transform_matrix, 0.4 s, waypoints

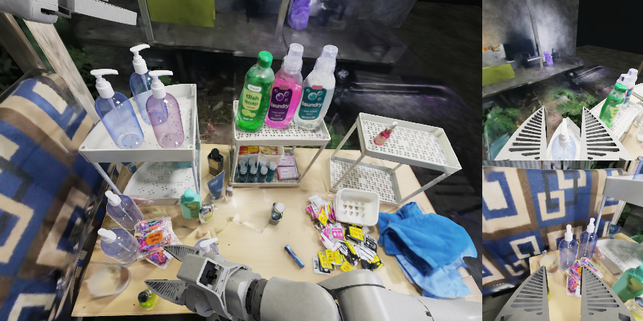R 344 349 208, 35 75 -56, 90 -43 -1, 64. L 719 397 563, 69 -56 -46, -63 -77 0, 64. Camera 248 234 753, 56 -14 -82, -11 -99 10
right matrix: 0.250 0.904 0.348 0.344 0.505 -0.428 0.749 0.349 0.826 -0.012 -0.564 0.208; gripper: 0.064
left matrix: 0.357 -0.633 0.687 0.719 -0.293 -0.775 -0.561 0.397 0.887 -0.001 -0.462 0.563; gripper: 0.064

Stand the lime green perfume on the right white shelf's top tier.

right matrix: 0.134 0.981 0.140 0.289 0.669 -0.194 0.718 0.358 0.731 -0.002 -0.682 0.137; gripper: 0.065
left matrix: 0.356 -0.632 0.688 0.719 -0.293 -0.775 -0.560 0.396 0.887 -0.002 -0.461 0.563; gripper: 0.066
